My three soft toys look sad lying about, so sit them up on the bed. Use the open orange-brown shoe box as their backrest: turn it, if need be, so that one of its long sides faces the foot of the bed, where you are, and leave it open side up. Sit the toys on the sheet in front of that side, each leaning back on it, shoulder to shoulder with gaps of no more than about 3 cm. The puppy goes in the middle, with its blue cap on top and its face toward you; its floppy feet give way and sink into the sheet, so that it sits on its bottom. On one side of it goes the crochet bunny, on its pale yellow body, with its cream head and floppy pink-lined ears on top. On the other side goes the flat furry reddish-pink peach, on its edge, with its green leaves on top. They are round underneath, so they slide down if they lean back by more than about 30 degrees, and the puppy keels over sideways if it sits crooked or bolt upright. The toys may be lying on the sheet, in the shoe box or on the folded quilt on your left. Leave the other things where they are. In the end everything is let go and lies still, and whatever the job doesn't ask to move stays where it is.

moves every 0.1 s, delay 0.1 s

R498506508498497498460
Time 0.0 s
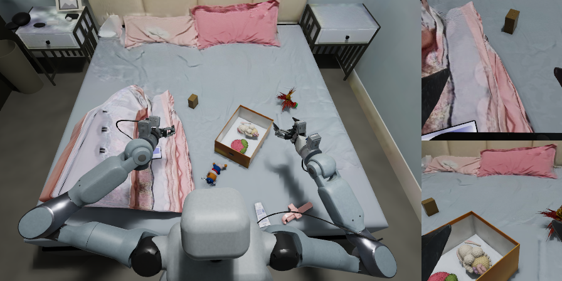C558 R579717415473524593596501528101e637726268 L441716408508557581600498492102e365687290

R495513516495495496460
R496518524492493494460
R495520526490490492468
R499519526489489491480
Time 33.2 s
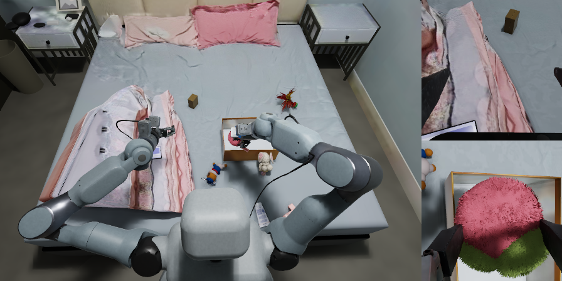C558 R528743403472587541493456589073e586630306 L441716408508557581600498492102e365687290

R499499479506482496490e515501484
R499500480506483496490
R498500479506483496490
R499501480507483496490
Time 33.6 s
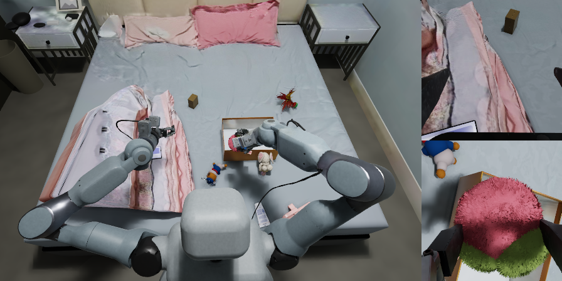C558 R528743396467585540468449580073e591630300 L441716408508557581600498492102e365687290

R500502480507483496490
R500505479506483495490
R500506480507484495490
R499508482507484495490
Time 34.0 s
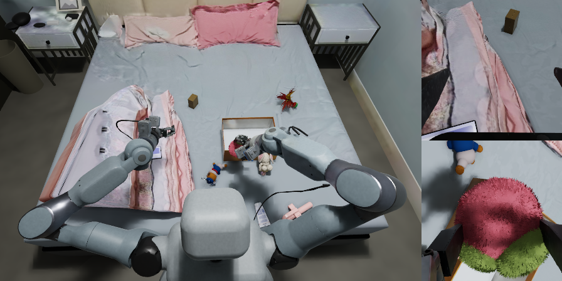C558 R529744388463583541445445563073e595630295 L441716408508557581600498492102e365687290

R499511482507483495490
R499514485507484494490
R499517487506485493490
R498519490506484493490e505505508
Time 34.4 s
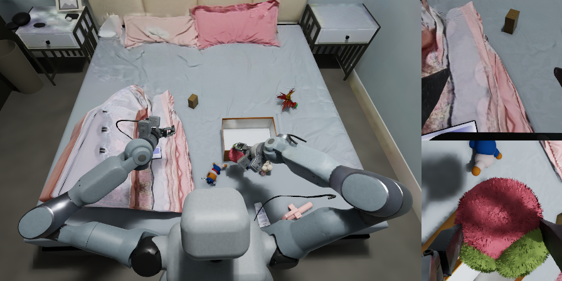C558 R529749383460582541428444541073e597631293 L441716408508557581600498492102e365687290

R499520493507485493490e505506511
R499518496510489491490
R499516497512492490490
R497516496512492489490
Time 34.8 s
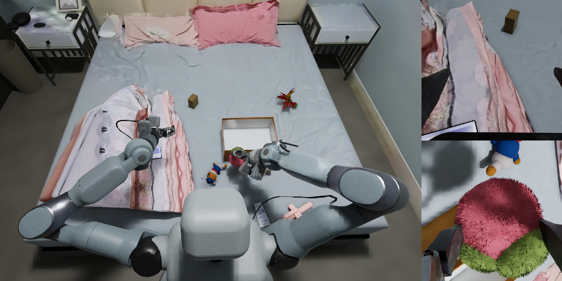C558 R529756382464580547414451516073e596632297 L441716408508557581600498492102e365687290

R498516497513493489490
R498515497513493488490
R498517495512493487490
R498518498512497488490
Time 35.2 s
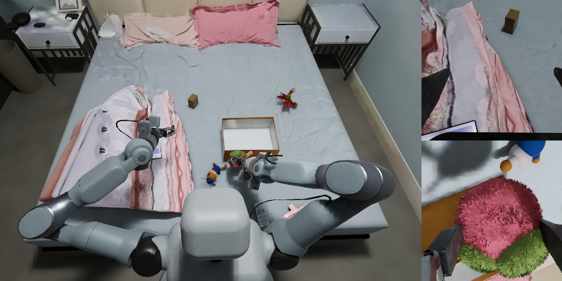C558 R529760383471575559407463501073e588630304 L441716408508557581600498492102e365687290

R499521498512502489490
R498524499513504490490
R498522500507503491490e506535552
R498516496505503496490e606602549
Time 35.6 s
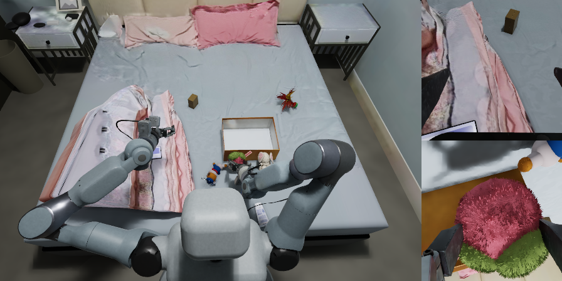C558 R529767385484566573402479498073e578636321 L441716408508557581600498492102e365687290

R498506501506504501490
R501507503507506501490e571598528
R502511504505505500490e536574522
R499513502502503499490
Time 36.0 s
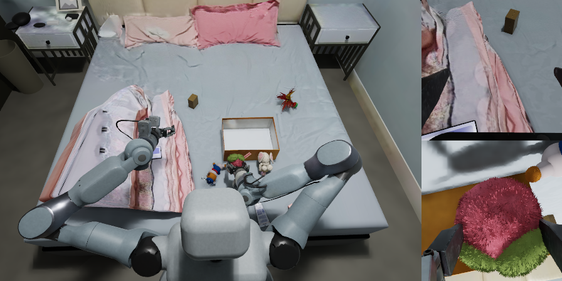C558 R529771386489560579402483500072e604666335 L441716408508557581600498492102e365687290

R500509503502502499490
R499507504502502499490e503527510
R501508504502502498490e503527509
R500507504502502498490
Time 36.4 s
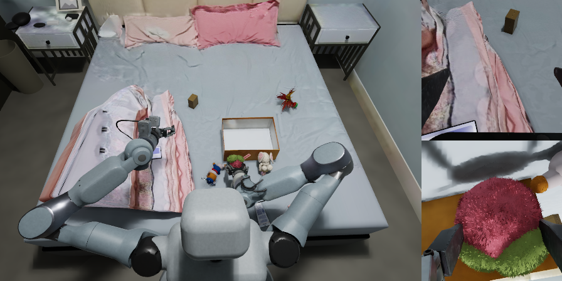C558 R529774387493557582401484502072e606679340 L441716408508557581600498492102e365687290

R501506503502501499490
R499502502e503514502
R502502500e505511499
hold
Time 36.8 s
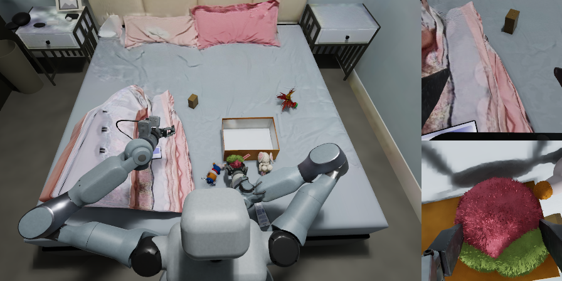C558 R528776388494556583401485503072e606685342 L441716408508557581600498492102e365687290

hold
hold
R500502504499499500490
R501504506497498501490
R501504507497498502490e525517482
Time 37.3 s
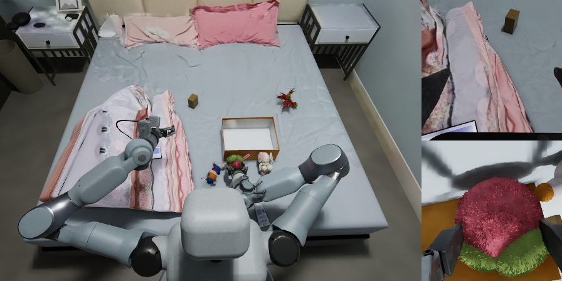C558 R528777389493557582401485502072e608686341 L441716408508557581600498492102e365687290

R501502508497498502490e525520481
R500503504498499502490
R500502503
R500505500e505513497
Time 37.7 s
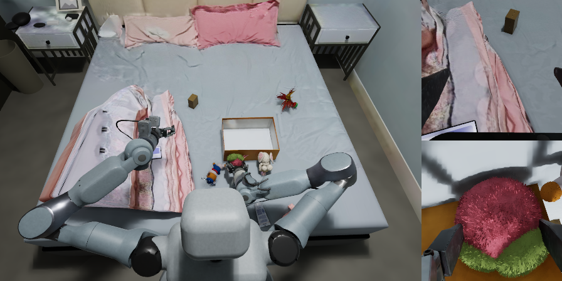C558 R529778391490559580401483500072e615692336 L441716408508557581600498492102e365687290

R500506500e506515496
R501505500
R500502500
hold
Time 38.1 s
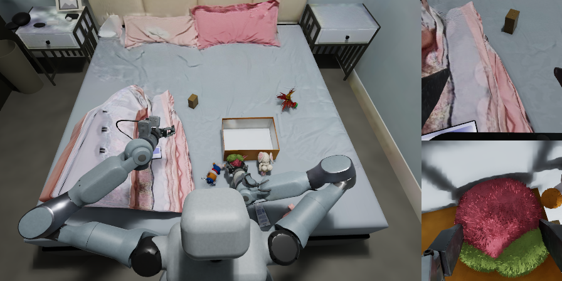C558 R529779391489559580402483500072e616695335 L441716408508557581600498492102e365687290

R500501500500500500519
R500501500500500500519
R501501500500500500516
R500500500500500500505
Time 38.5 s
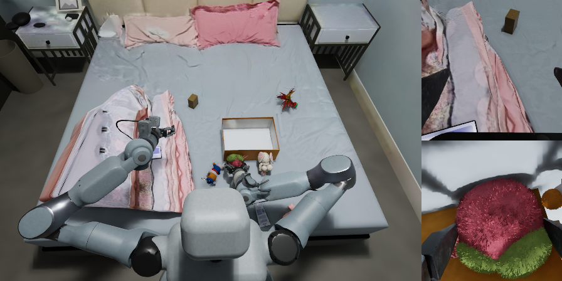C558 R529780391489559580402483500087e616695335 L441716408508557581600498492102e365687290

hold
hold
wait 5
R501495496 L507508492498502499471
R501490493 L514516485496504498471
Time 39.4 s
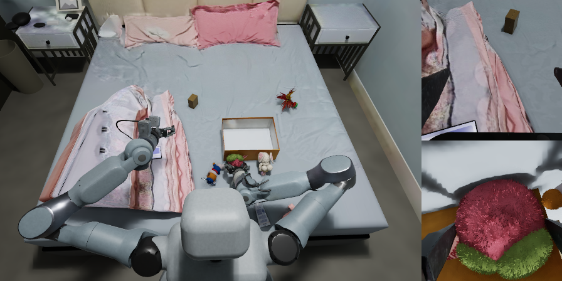C558 R529779391489559580402483500090e616695335 L441716408509558581600497491098e365687290

R501481490 L519523479493506497479
R501475488e511496487 L520525477492507496495
R500472488e511495486 L520524477492508495500
R499483492 L512516486494505497500
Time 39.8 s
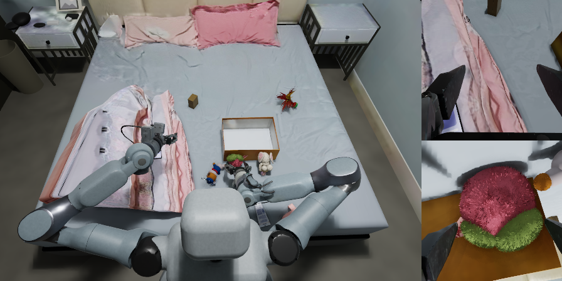C558 R530772387490560580401483500090e619693332 L449724400519564575598491483073e364689289

R498480502497500500500 L511516486493505497500
R500475508493500498500 L517520481491508496500
R497468515497500499500 L514520483491507496500
R504469510494501499500 L514520483491508495500e500498496
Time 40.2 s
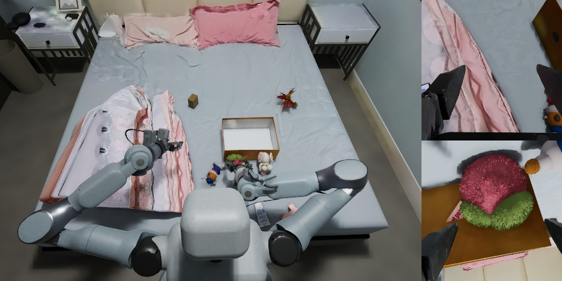C558 R529765386491565575401485501090e621688328 L455732393529570565595484475073e364690287

R510470504490500498500e507473480 L517522480489509494500e500497496
R508470507494500499500e505475482 L510517485492506496500
R517475504497500499500 L510514487493506496500
R527480497496500500500 L513518484491508496500
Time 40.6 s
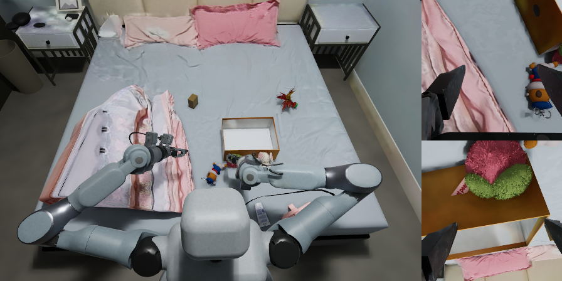C558 R533755387493574566401488502090e623681321 L462739386541575552590473467073e364689286

R529479496496500500500 L513519484491507496500
R531483498e521507460 L513518485492507496500
R535486501501500501500e521514456 L513519483491508496500
R535491500 L512520483491507496500
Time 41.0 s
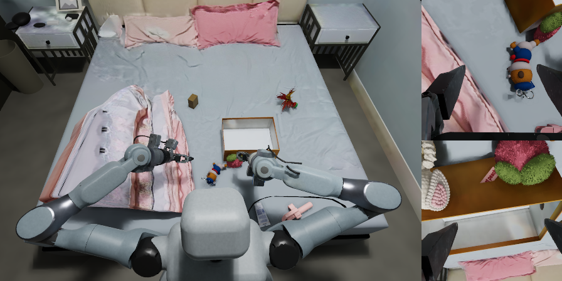C558 R545748386492577563401489502090e632684306 L469746379553577536583462460073e365685288

R534491500502501501500 L512521484492507497500
R534491501503501501500 L516524481491507496500e509485515
R534492501504500502500 L517526480490507496500
R533492501505500502500 L517527484493506497500
